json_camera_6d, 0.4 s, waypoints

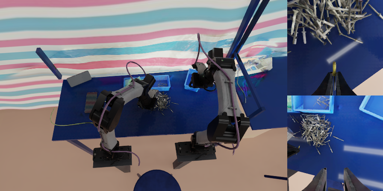R 251 -53 861, -29 24 93, 96 2 29, 20. L 47 79 991, 35 55 76, 85 16 -50, 4. Camera 973, -2 -48 -88
{"right": {"position": [0.251, -0.053, 0.861], "rotation": [-0.053, -0.971, 0.233, 0.957, 0.018, 0.290], "gripper": 0.020}, "left": {"position": [0.047, 0.079, 0.991], "rotation": [0.396, -0.822, 0.408, 0.849, 0.160, -0.503], "gripper": 0.004}}

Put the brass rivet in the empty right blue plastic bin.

{"right": {"position": [0.214, -0.025, 0.892], "rotation": [-0.052, -0.920, 0.389, 0.879, 0.143, 0.454], "gripper": 0.020}, "left": {"position": [0.065, 0.070, 0.971], "rotation": [0.274, -0.864, 0.422, 0.776, -0.060, -0.628], "gripper": 0.000}}
